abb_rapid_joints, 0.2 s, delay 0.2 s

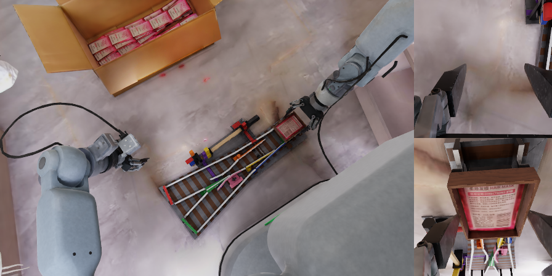R joints 22 53 -140 94 -133 -19 -4, 243 -216 85, -3 50 -87, -100 -6 0, 72. L joints 42 -35 8 -82 -1 7 66, 421 264 179, 5 -48 -88, -100 -6 -2, 60. Camera 151 199 1089, 21 -14 -97, -55 -84 0
T_ROB_R: MoveAbsJ [21.9,52.6,-140.5,94.0,-132.9,-18.9,-3.6], vmax, fine, tool0;
T_ROB_R: g_MoveTo 72.0;
T_ROB_L: MoveAbsJ [42.1,-34.6,7.7,-81.7,-1.2,6.7,66.0], vmax, fine, tool0;
T_ROB_L: g_MoveTo 60.2;

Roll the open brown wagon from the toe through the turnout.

T_ROB_R: MoveAbsJ [21.3,54.1,-139.0,95.1,-131.5,-16.9,-4.4], vmax, fine, tool0;
T_ROB_R: g_MoveTo 31.4;
T_ROB_L: g_MoveTo 60.4;
